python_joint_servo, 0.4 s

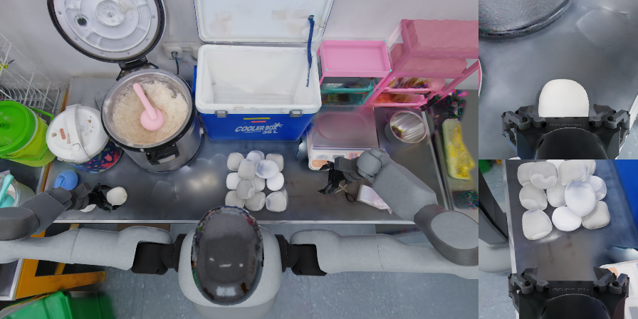R joints -71 -37 4 118 53 -1 -46, 294 -357 184, 7 33 -94, 98 -18 1, 92. L joints 75 20 29 -90 -57 -20 33, 252 543 18, 25 -35 -90, -82 -58 0, 101. Camera -12 -14 1308, 33 -1 -94, 1 -100 1
right.servo_j([-1.235, -0.648, 0.078, 2.058, 0.917, -0.022, -0.804])
right.gripper.move(0.092)
left.servo_j([1.305, 0.355, 0.510, -1.566, -0.999, -0.347, 0.577])
left.gripper.move(0.101)

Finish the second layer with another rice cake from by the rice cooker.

left.servo_j([1.306, 0.356, 0.510, -1.569, -0.993, -0.340, 0.569])
left.gripper.move(0.070)
